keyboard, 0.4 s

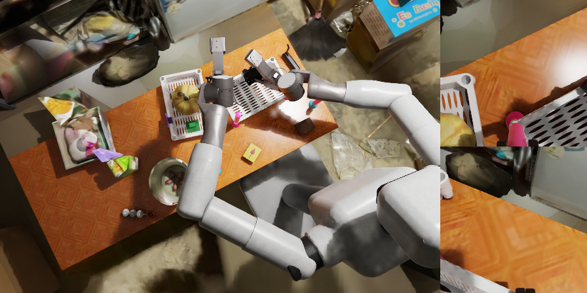R 99 1183 414, -56 70 45, 62 0 78, 0. L -7 1072 352, -1 89 45, 100 0 4, 20. Camera 1258, 0 100 9, 100 0 0

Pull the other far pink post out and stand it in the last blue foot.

R> r10 L> r13 s1 x20
